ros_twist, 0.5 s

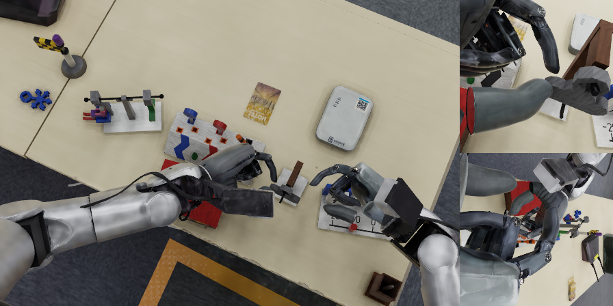R 384 -43 275, -81 58 -11, 52 78 35, 34, tips -53 145 34, -14 184 84, -19 121 31, -40 123 35, -59 115 34. L 403 49 132, 1 -77 -64, -100 0 -2, 14, tips 45 -121 81, 40 -144 117, 16 -111 61, -1 -116 67, -23 -112 66. Camera 140 -5 1228, 25 13 -96, 47 -88 0

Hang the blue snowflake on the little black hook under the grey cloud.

right_twist: {linear: {x: 0.000, y: 0.000, z: 0.000}, angular: {x: 0.00, y: 0.00, z: 0.00}}
right_gripper: {position: 0.036}
right_thumb: {thumb_x: 0.000, thumb_y: 0.000, thumb_z: 0.000}
right_index: {index_x: 0.000, index_y: 0.000, index_z: 0.000}
right_middle: {middle_x: 0.000, middle_y: 0.000, middle_z: 0.000}
right_ring: {ring_x: 0.000, ring_y: 0.000, ring_z: 0.000}
right_little: {little_x: 0.000, little_y: 0.000, little_z: 0.000}
left_twist: {linear: {x: -0.001, y: 0.025, z: 0.020}, angular: {x: 0.00, y: 0.00, z: 0.00}}
left_gripper: {position: 0.019}
left_thumb: {thumb_x: 0.000, thumb_y: 0.000, thumb_z: 0.000}
left_index: {index_x: 0.000, index_y: 0.000, index_z: 0.000}
left_middle: {middle_x: 0.000, middle_y: 0.000, middle_z: 0.000}
left_ring: {ring_x: 0.000, ring_y: 0.000, ring_z: 0.000}
left_little: {little_x: 0.000, little_y: 0.000, little_z: 0.000}
